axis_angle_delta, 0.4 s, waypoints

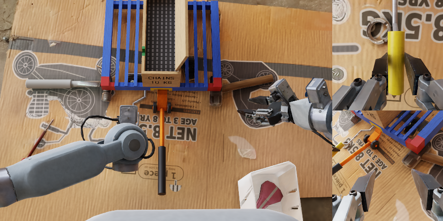R 380 -204 185, 30 64 -71, 68 -66 -32, 50. L 315 109 55, 20 4 -98, -2 -100 -5, 20. Camera 107 12 1219, 25 0 -97, -1 -100 0

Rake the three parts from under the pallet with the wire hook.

right position: 0.0 0.0 0.0; gripper: 5.0
left position: -6.4 0.2 -0.3; rotation: -0.29 0.70 -0.65 0.5; gripper: 0.0
